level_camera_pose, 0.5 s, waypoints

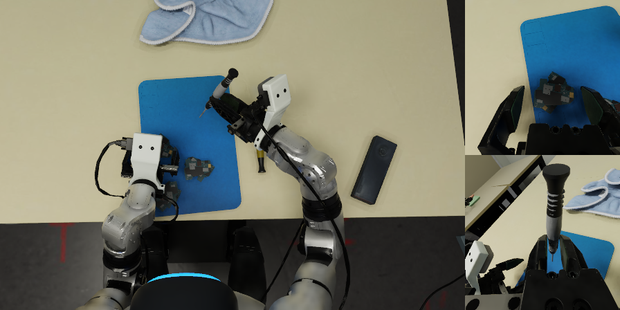R 37 686 229, -71 29 64, 69 43 58, 14. L -85 819 161, 8 65 76, 99 1 -11, 72. Camera 855, 9 98 18, 100 -9 0
R509671307429529564569543558014 L479705290508565576599501489072

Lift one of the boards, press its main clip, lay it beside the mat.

R508672307431528567571548552000 L479706290508565575599501488072
